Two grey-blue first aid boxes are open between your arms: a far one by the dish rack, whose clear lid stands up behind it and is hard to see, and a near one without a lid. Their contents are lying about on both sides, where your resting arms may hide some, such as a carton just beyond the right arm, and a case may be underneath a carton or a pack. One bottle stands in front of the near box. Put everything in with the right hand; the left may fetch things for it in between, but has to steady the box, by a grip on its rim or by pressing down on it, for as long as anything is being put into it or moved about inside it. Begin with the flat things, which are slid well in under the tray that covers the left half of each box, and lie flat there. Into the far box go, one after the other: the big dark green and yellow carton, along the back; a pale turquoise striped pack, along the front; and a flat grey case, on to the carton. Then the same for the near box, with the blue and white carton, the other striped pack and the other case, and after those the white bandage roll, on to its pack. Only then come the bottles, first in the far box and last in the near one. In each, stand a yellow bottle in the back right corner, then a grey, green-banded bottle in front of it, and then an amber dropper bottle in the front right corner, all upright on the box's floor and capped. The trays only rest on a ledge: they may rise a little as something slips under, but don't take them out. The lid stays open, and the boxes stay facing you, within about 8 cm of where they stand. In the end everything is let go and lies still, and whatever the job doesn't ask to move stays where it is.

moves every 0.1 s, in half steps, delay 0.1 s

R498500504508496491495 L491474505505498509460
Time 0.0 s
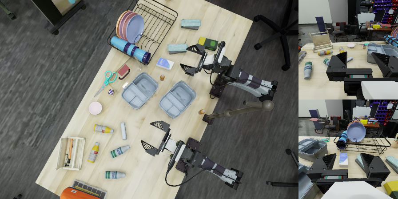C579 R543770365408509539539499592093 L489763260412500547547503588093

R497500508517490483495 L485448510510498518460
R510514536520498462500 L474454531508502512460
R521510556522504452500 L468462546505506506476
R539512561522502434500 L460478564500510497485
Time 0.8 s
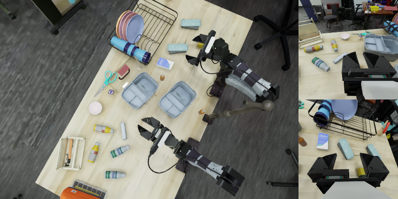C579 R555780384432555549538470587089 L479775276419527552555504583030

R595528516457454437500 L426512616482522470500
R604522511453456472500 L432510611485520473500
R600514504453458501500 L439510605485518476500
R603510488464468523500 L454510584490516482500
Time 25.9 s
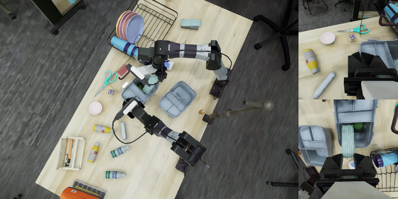C579 R502778335494597477429512569038 L458789307438552559569500573004

R480544467493506495490
R476546463492506494490
R472542458490506498490
R471534457489506499490
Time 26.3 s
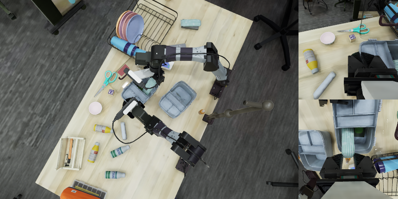C579 R499785331497597476430515570038 L458789307438552559569500573004

R468528456487506500490
R463534453486506499490
R461532454486506499490
R461524457487508500490
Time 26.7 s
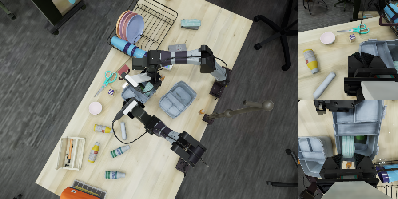C579 R496790325499596472431519569038 L458789307438552559569500573004

R461518460487508503490
R462516462487508503490
R469514466489506502490
R471514472491504502490
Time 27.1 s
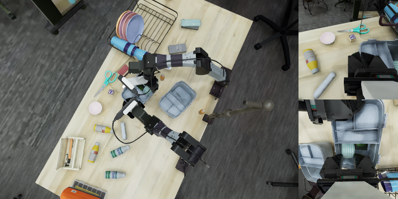C579 R492793322499595469432522570038 L458789307438552559569500573004

R479508479493502504490
R486504483494502502490
R488502486495504504490
R488500486495504504490
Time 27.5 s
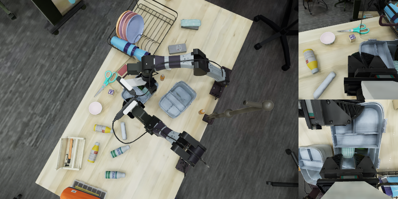C579 R491794321499595468432523570038 L458789307438552559569500573004

R488500486494502502490
R490500488494502502490
R491500489494502502490
R493500492
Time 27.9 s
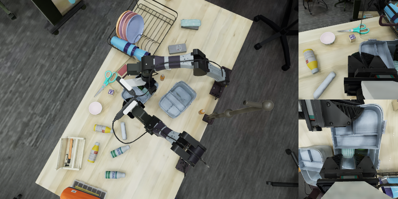C579 R490794320498594467433523570038 L458789307438552559569500573004

R496500493
R499502496
hold
hold
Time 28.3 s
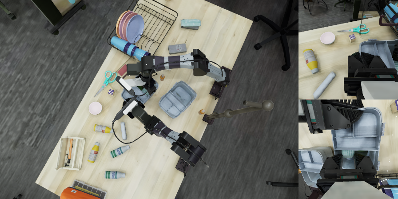C579 R489794319497594466433523570038 L458789307438552559569500573004

R504504502
R506502500
R506504500
R506504500
R506502500
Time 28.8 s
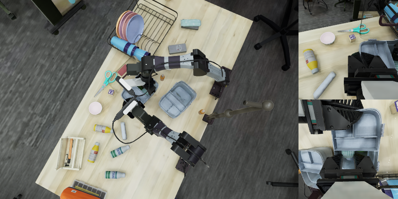C579 R488794319496594465433523570038 L458789307438552559569500573004

R506502500
R504500502
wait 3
R501500502502500499514
R501500502502500499513
R501500502502500499512
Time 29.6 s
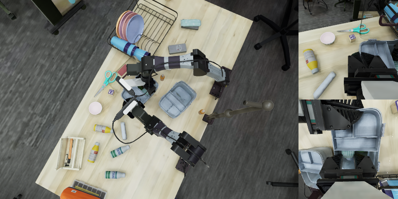C579 R489794319497594465433523570044 L458789307438552559569500573004

hold
hold
hold
hold
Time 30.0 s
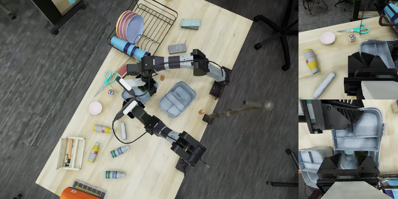C579 R489794319497594465433524570050 L458789307438552559569500573004

hold
R497484508502502506500
R499472517503504510500
R470442533506516534500
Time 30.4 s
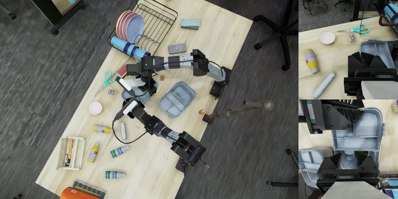C579 R489794319497594466433524570050 L458789307438552559569500573004

R444412551508526562500
R470404552509526563500
R496408551507526557500
R506436537505518540500
